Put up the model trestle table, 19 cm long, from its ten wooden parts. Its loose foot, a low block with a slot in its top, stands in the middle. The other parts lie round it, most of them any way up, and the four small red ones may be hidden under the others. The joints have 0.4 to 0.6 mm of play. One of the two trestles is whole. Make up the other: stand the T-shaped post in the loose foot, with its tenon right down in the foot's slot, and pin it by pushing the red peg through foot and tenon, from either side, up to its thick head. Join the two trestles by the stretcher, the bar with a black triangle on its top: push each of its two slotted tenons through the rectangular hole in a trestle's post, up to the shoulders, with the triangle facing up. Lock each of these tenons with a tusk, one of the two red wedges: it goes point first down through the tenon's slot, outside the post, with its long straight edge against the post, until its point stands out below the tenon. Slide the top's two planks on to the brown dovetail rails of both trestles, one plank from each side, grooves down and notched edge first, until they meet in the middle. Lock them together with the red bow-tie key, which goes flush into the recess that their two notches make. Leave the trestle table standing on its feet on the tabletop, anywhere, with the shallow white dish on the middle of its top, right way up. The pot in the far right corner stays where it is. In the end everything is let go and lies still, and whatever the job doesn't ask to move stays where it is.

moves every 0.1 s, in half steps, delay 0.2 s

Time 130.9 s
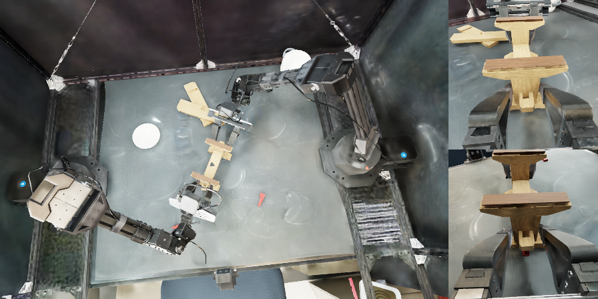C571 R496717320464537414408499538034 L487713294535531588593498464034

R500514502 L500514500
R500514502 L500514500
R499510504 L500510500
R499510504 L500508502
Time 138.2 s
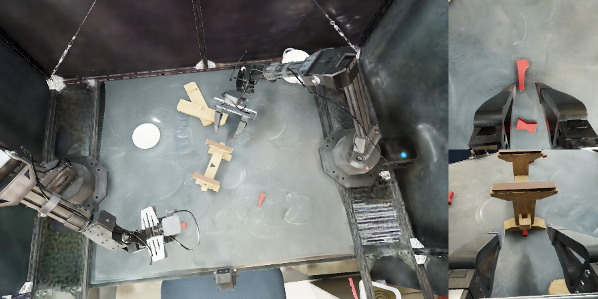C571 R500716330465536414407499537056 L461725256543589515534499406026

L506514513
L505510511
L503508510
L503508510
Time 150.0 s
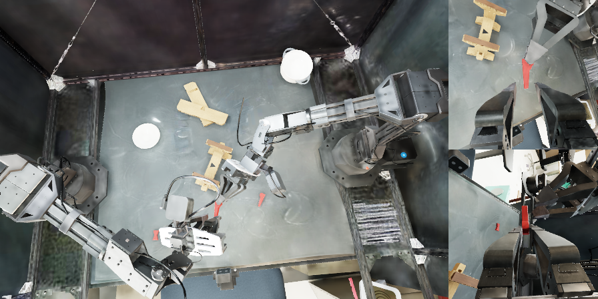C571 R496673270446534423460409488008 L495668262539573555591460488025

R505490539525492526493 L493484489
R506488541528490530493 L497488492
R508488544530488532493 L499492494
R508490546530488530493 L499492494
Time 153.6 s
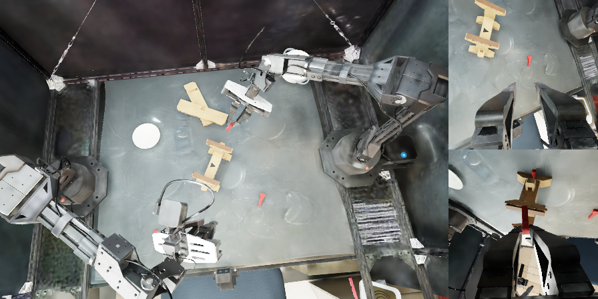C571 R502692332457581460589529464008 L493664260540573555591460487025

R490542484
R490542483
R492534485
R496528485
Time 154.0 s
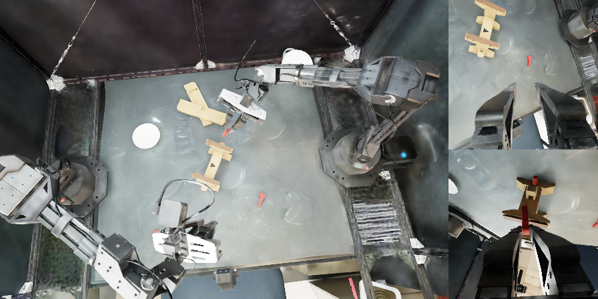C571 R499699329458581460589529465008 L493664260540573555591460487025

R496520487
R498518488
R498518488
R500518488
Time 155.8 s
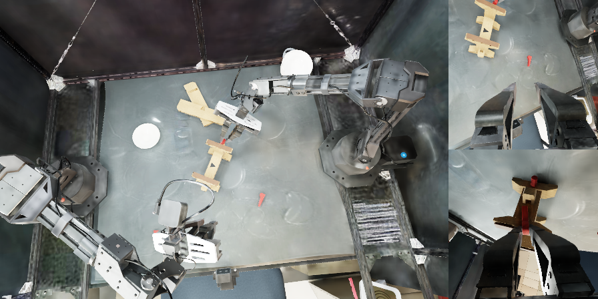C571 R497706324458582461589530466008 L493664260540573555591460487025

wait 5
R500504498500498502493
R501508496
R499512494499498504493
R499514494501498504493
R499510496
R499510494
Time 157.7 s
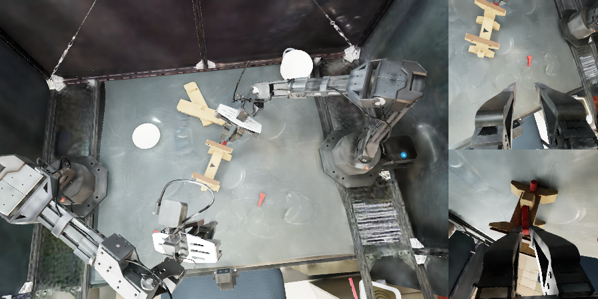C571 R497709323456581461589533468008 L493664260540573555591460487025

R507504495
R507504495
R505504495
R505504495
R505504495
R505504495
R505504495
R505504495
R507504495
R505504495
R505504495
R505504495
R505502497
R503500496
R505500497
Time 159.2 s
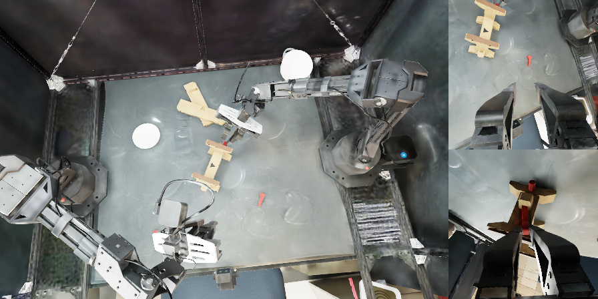C571 R498709323456581461589533468008 L493664260540573555591460487025

R507502495500496498493
R507502493
R507504493
R505504495
R505504495
R505504495
R505502495
R507504493
R505504495
R505504495
R505502495
R505504495
R505504497
R502502498500500500493
R503504496500500498493
R503506494499500496493
R498506498496500487493
R498508500493498479493
R496510501492498473493
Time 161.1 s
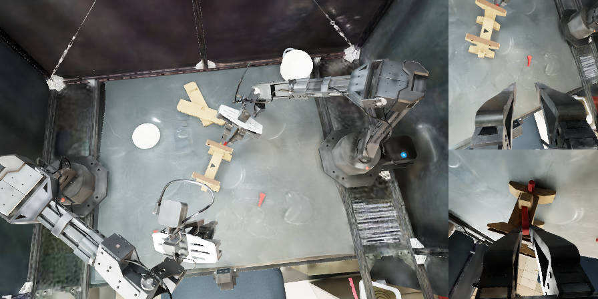C571 R498709323457581461589532468008 L493664260540573555591460487025

R494510501490498470493
R494510501488498470493
R496512501488498470493
R496516501491498475493
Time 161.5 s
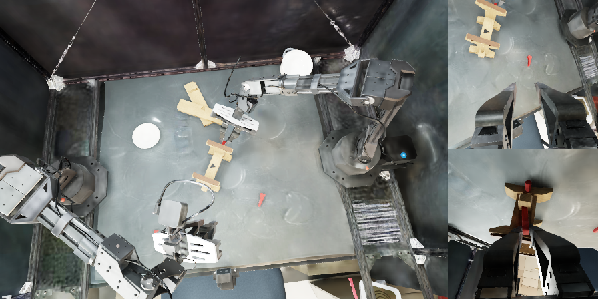C571 R497710323468584457593517467008 L493664260540573555591460487025

R498518500495498481493
R496516499497500492493
R492512501
R494512501
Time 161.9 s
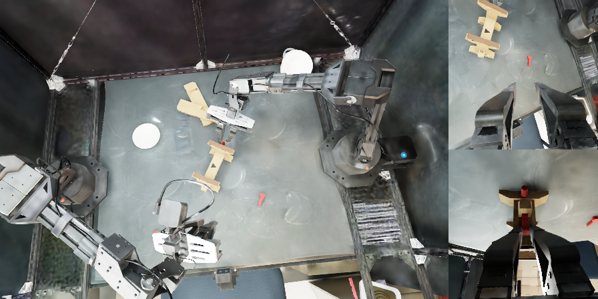C571 R497713323481586452594503467008 L493664260540573555591460487025

R496516501
R496518501
R494520503
R496522501
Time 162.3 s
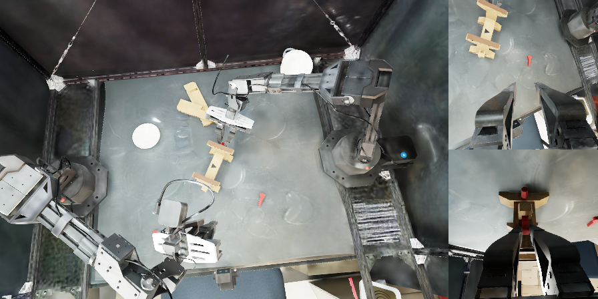C571 R496714323481585451594502467008 L493664260540573555591460487025

R498522502
R496518501
R498518502
R498516502
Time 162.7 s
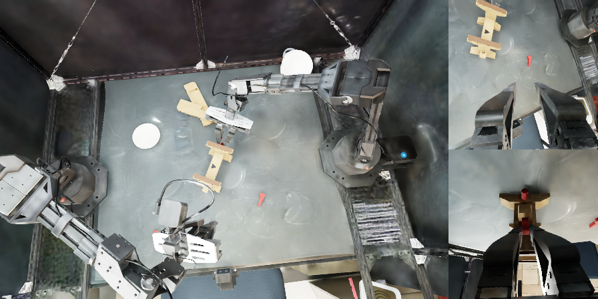C571 R496714323480585451594503467008 L493664260540573555591460487025

R498516502
R498516502
R500518500
R498516502
R500516502
R500516500
R500516502
R500514500
R500514502
R500516502
R500516502
R500508502
R498500500500500500493
R500502498500500500517
R500504498500500500517
R498502500500500500513
R496498501
R495496503
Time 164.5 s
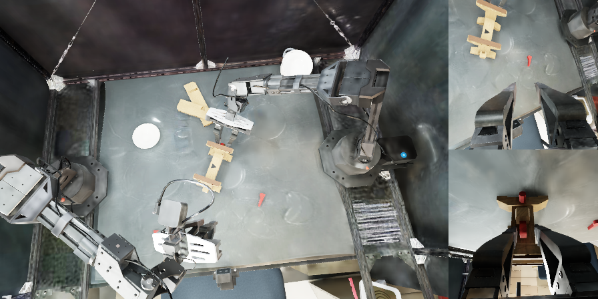C571 R497716323481585451595503468023 L493664260540573555591460487025

R494494503
R495494503
R497488506 L500488500
R498482512 L498480500
R501464518 L500462500
R504446527 L500452498
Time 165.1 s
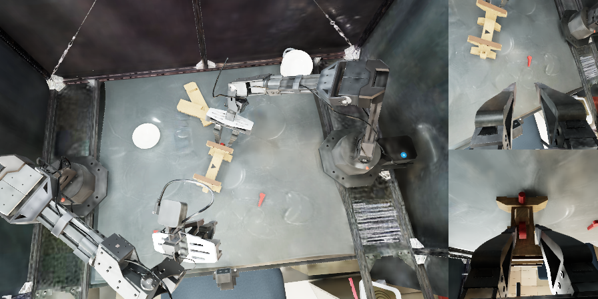C571 R497716322482585451595502468024 L493664260540573555591460487025

R505424535 L500452498
R505410537 L502464498
R502428531 L502480498
R503428525 L505492497
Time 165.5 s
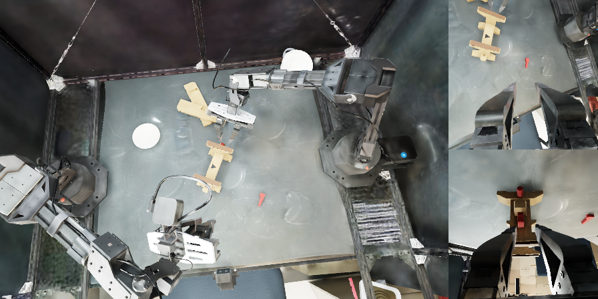C571 R498709325483585451595501469024 L492656260540574555591460488025

R504418527 L505500497
R503422525 L505506497
R504418527501504504500 L505506497
R505412525 L505508497
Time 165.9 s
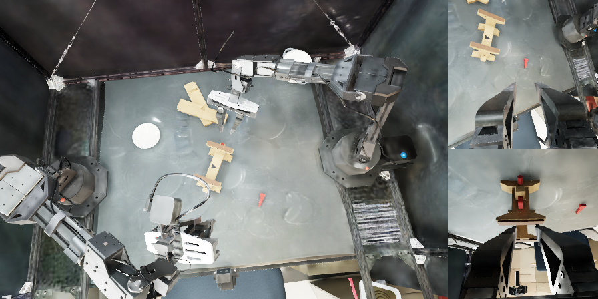C571 R500698329482585451595501469024 L492653260540574554591459488025

R503424521 L505506497
R506434517494508503500 L502502498
R507438511486512502500
R506448503475520503500
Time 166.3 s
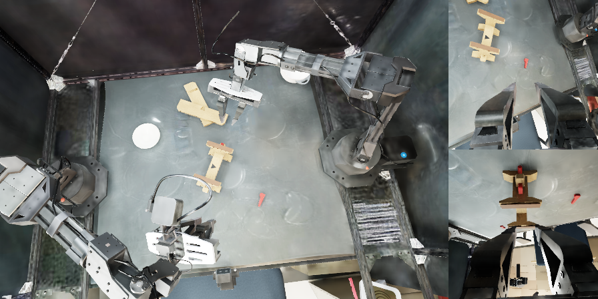C571 R501687332482585450595501468024 L492654260540574555591460488025

R503460496469524502500
R504474488465526501500
R506484487462526499500
R506484487460526498500
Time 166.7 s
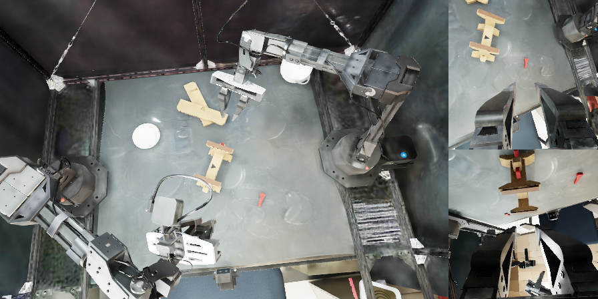C571 R501680332476576440591495458024 L493654260540574555591460487025

R506484487460526496500
R506484487460526496500
R506484487458526496500
R506486487458526494500
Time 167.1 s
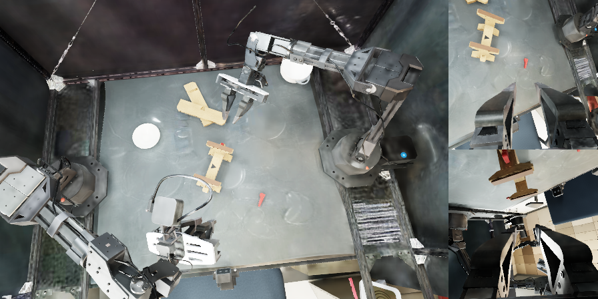C571 R502679329468561428584482448024 L493654260540574555591460487025

R506486489458528494500
R506486489459526492500
R506484489459526492500
R506486489459526492500
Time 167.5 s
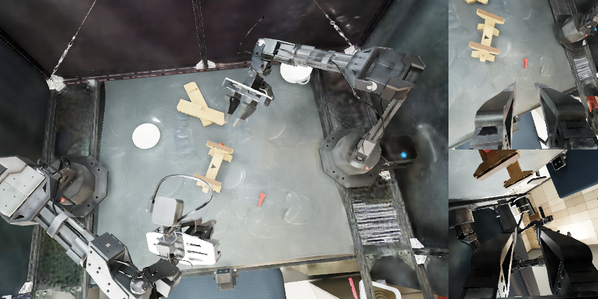C571 R502678327459544420574465443024 L493654260540574555591460487025

R505486491459526492500
R505488491459526492500
R505488491459526492500
R505488493457526490500
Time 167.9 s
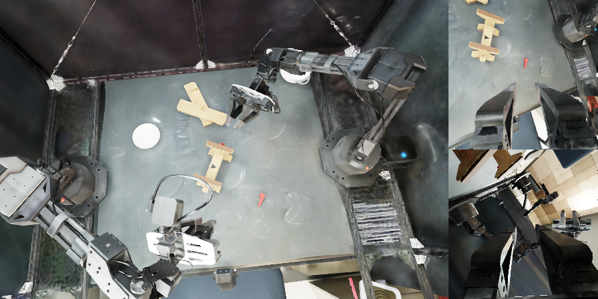C571 R503678325449527418564448444024 L493654260540573555591460487025

R503490492457526490500
R505490491457524490500
R505490491457524488500
R506492489457524488500
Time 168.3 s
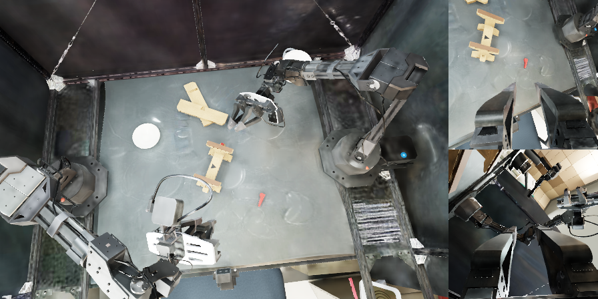C571 R504677323439510422553432450024 L493654260540573555591460487025

R506494487457524488500
R508496483457522488500
R508498483456522486500
R510500483456522486500
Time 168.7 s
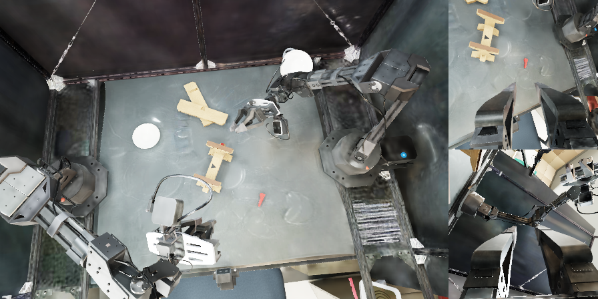C571 R504677322428497430541418461024 L493654260540573555591460487025

R513498482456522486500
R521498477458522486500
R528498474458520486500
R541490467455520488500
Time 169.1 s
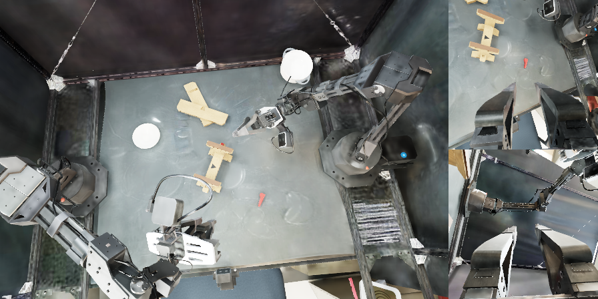C571 R506678319419487443530407478024 L493654260540573555591460487025

R551482465455522490500
R553458469460520498500
R548442474463518505500
R532454486473512506500
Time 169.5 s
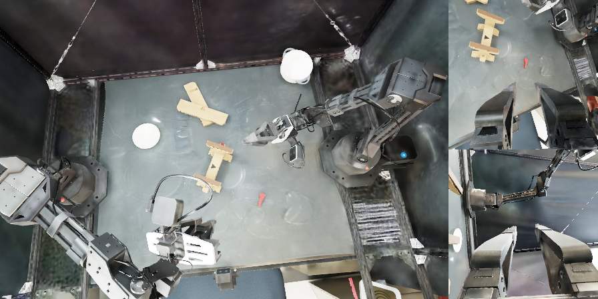C571 R513676313412480457523403498024 L493654260540573555591460487025

R521452491475510509500
R512448498476508513500
R513446496478506513500
R508462499483504510500
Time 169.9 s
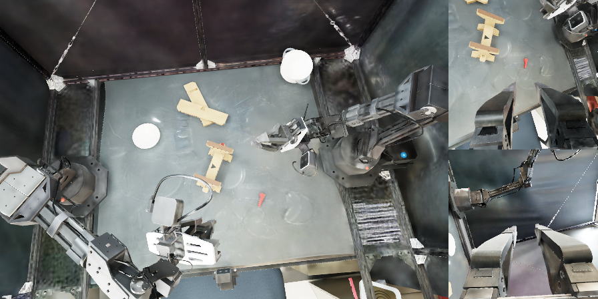C571 R518665310411469468530405510024 L493654260540573555591460487025

R508470499483504508500
R508474499481502505500
R506478499481500503500
R506482503485500504500
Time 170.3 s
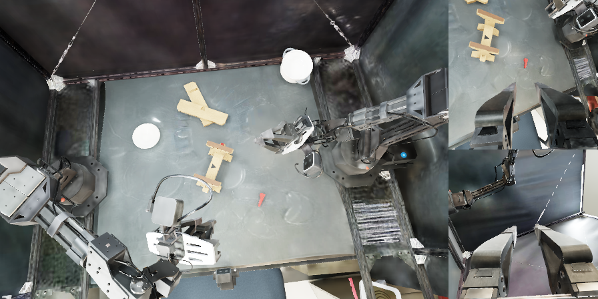C571 R519657310413459473537409517024 L493654260540573555591460487025

R504488501488502502500
R504488501488502502500
R504488499488500502500
R504490501488500502500
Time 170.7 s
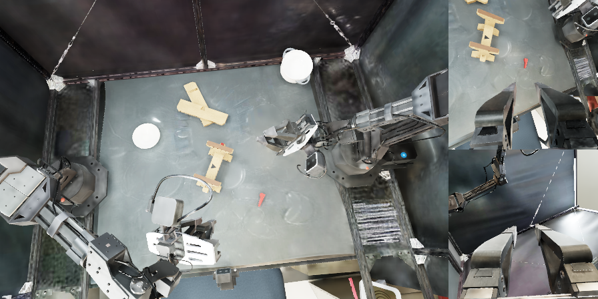C571 R520653309414454477541412523024 L493654260540573555591460487025

R502494502490500501500
R500498500494498499500
hold
hold
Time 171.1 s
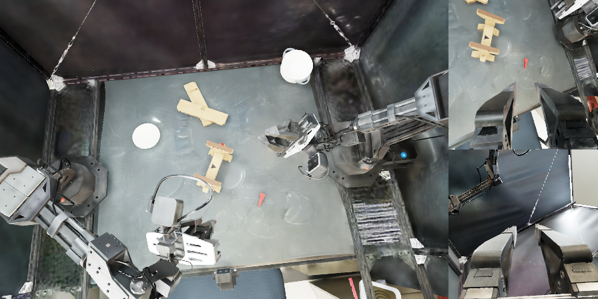C571 R521651309415452480543414526024 L493654260540574555591460487025

R500504502
R500504502
R500504502
R500504502
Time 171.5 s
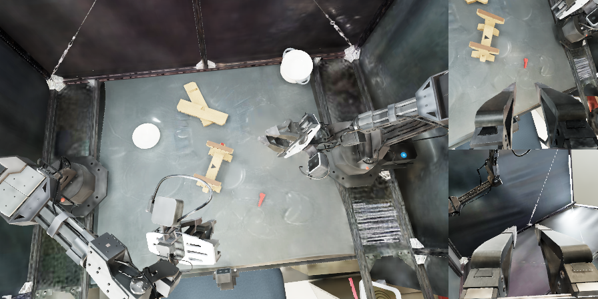C571 R521651309415452479542414527024 L493654260540574555591460487025

R497504504
R500504502
hold
hold
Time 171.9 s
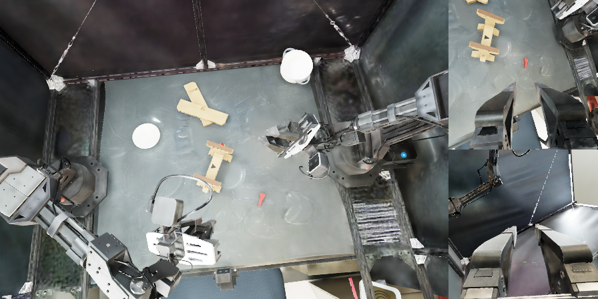C571 R521651309415452479542414528024 L493654260540574555591460487025

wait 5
R504482499483502504500
R511462495468502510500
R512466488459500506500
R509474491455498504500
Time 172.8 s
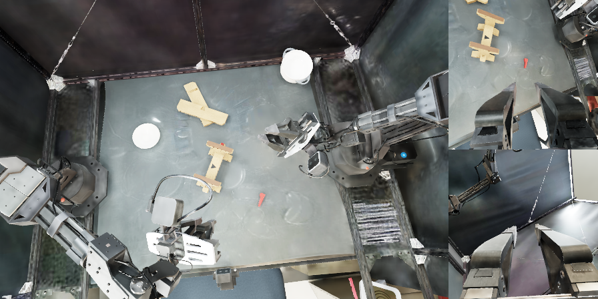C571 R521650310415450483543416533024 L493654260540574555591460487025

R501498492456500496500
R495516493457500490500
R490540486460502482500
R486556484463502479500
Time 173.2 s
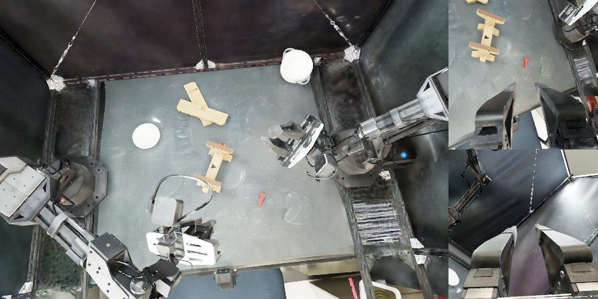C571 R522648308415448497542427554024 L493654260540574555591460487025

R486570482469504476500
R488574484473506474500
R492562485481504479500
R496564485485506478500
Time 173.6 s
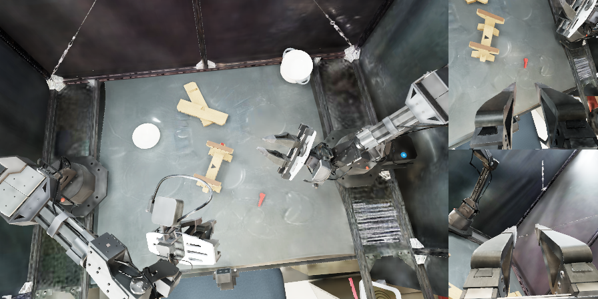C571 R520660306408462508533435568024 L493654260540574555591460487025

R498570488489508476500
R500576484489508476500
R499576480489510478500
R495576475487512478500
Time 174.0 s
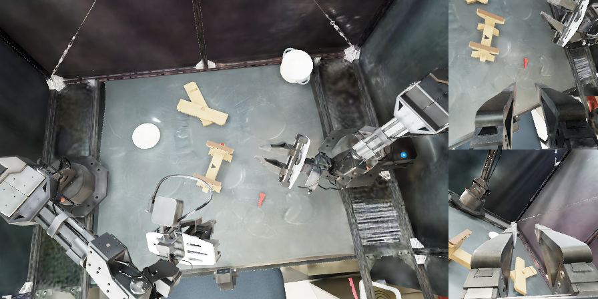C571 R520673305404477516527437573024 L493654260540574555591460487025

R495562475490512484500
R488552468483516490500
R481550459475522492500
R482540453468526498500
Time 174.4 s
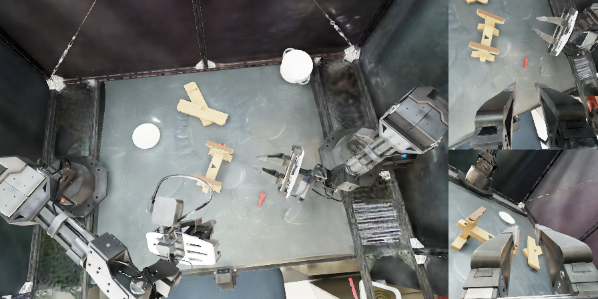C571 R520687302404491525525439575024 L493654260540574555591460487025

R488530458465528501500
R492518471465530503500
R495512481465530505500
R497508492465530505500
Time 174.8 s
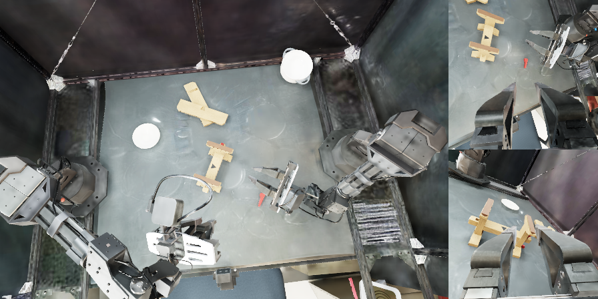C571 R518695296409499542537452579024 L493654260540574555591460487025

R497508495467530506500
R499508492465530505500
R500508486465530505500
R502508482465530505500
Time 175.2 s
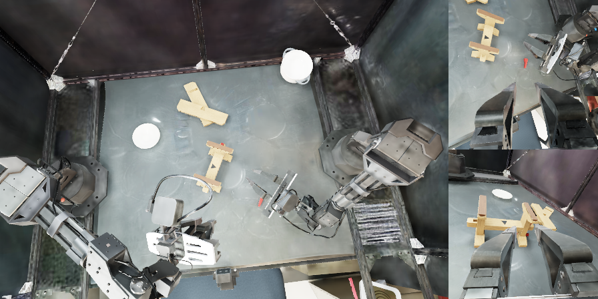C571 R517698296420507559554469578024 L493654260540574555591460487025

R503508478465530505500
R504508474463528505500
R504508474463528505500
R506508469463528505500
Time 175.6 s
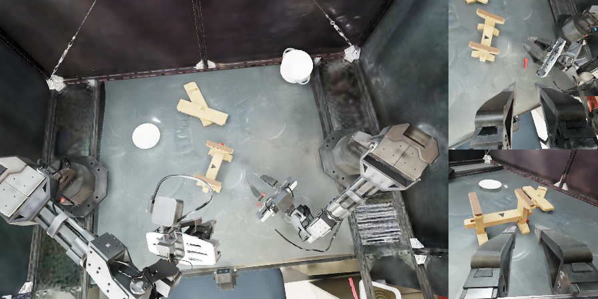C571 R518701295433519572570486570024 L493654260540574555591460487025

R507510465461528505500
R507510461461526505500
R507508461463526503500
R507508463464528501500
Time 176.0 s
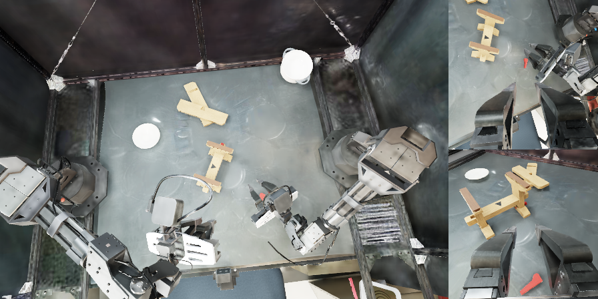C571 R520704291446534577582501557024 L493654260540574555591460487025

R505506464464530501500
R502506472464530501500
R501508476465530501500
R501506480466532499500
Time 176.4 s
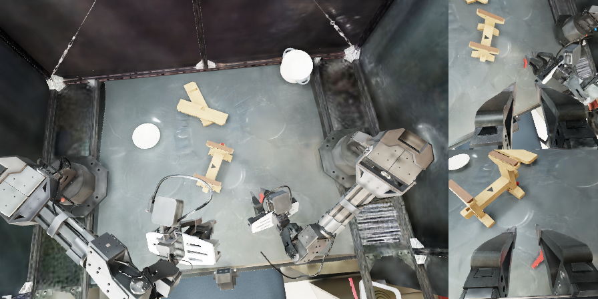C571 R523707285461550577591511539024 L493654260540574555591460487025

R499508480466532499500
R499508480466534499500
R499506480468534500500
R499506478468534498500
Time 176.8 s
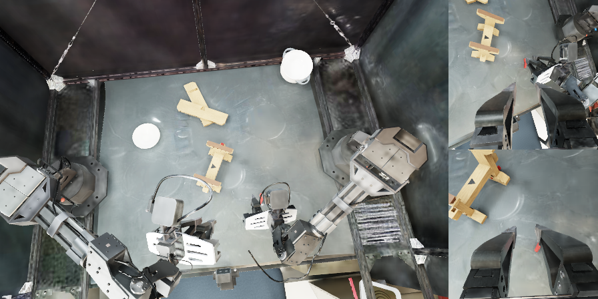C571 R524711283478565573598515516024 L493654260540574555591460487025

R499508478468534496500
R499506480470534496500
R499506480470534496500
R499504480472532496500
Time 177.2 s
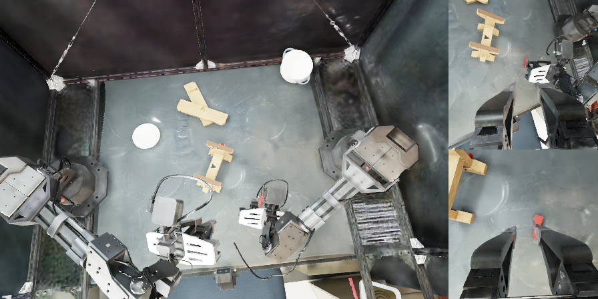C571 R526714280496578563599512491024 L493654260540574555591460487025

R497502481474528496500
R494500483480522497500
R494500483480522497500
R494500483480522497500
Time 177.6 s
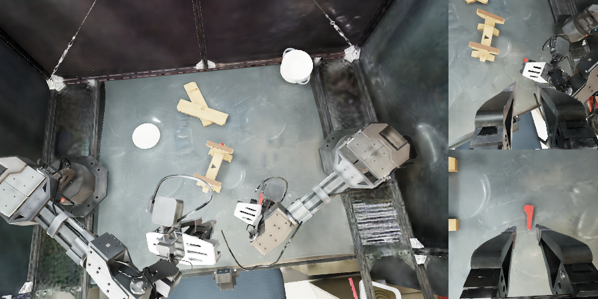C571 R527717278512585551595505469024 L493654260540574555591460487025

R494496485484516500500
R491492489490510503500
R492492487492506503500
R489490488492502503500
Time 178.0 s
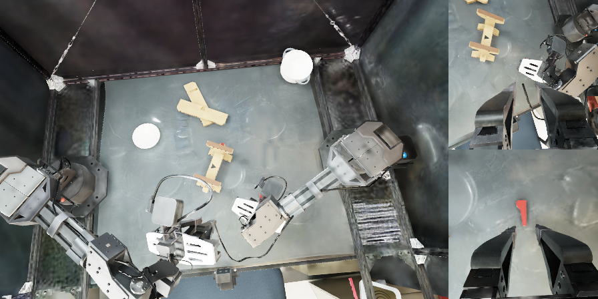C571 R528719277521589541590498457024 L493654260540574555591460487025

R489490492494500503500
R489486494495498505500
R489486494497498506500
R489486492497496506500
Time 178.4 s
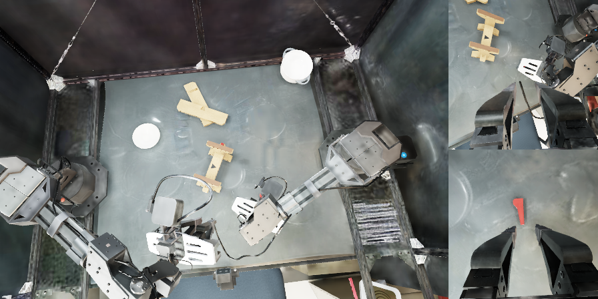C571 R528720276524589539589496454024 L493654260540574555591460487025

R489486494497496506500
R491488495497498504500
R492488497
R496490497
R498492498
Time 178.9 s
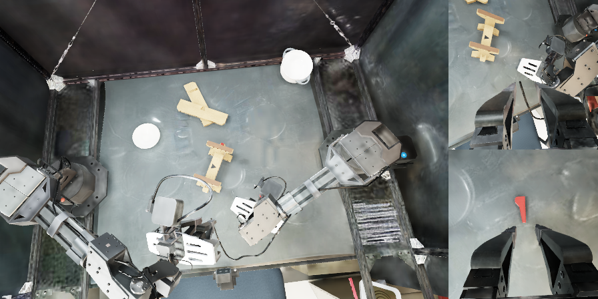C571 R527719275522590538589497454024 L493654260540574555591460487025

R498494500
R500496498
hold
hold
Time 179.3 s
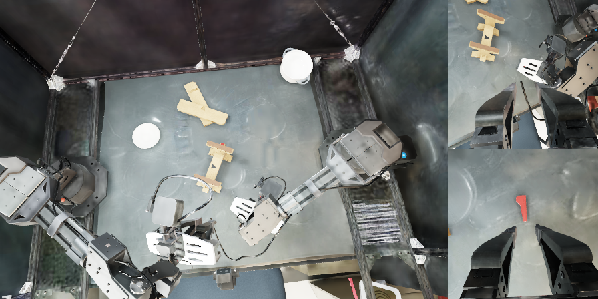C571 R527718275522590538589498455024 L493654260540574555591460487025

hold
R501514504
R503530508
R506542515
R510546517
R511548520
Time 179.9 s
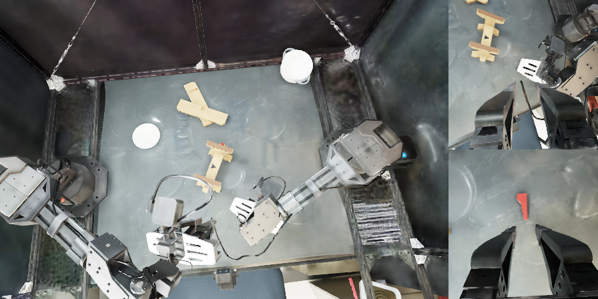C571 R526720275520591537589498455024 L493654260540574555591460487025

R512544518
R512540516
R512534514
R512530516
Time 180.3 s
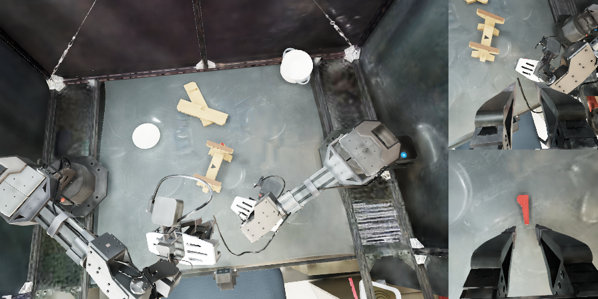C571 R527725276519591536590498456024 L493654260540574555591460487025

R512532516
R512532518
R512532516
R510526514
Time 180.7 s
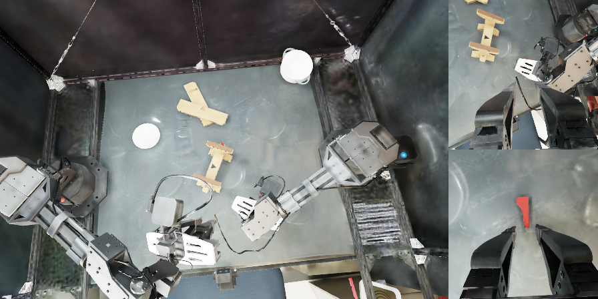C571 R527727277519591536590499456024 L493654260540573555591460487025

R510522514
R509518511
R509516511
R511518512
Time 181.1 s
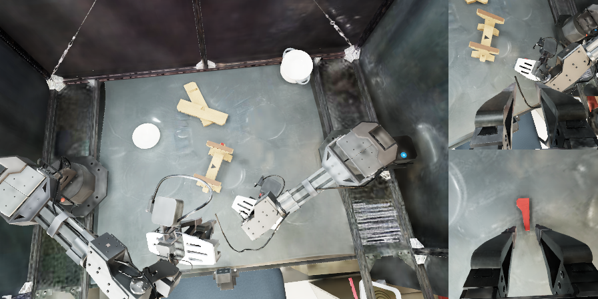C571 R527729278519591536590499456024 L493654260540573555591460487025

R507512509
R503508506
R502502502
R502502500
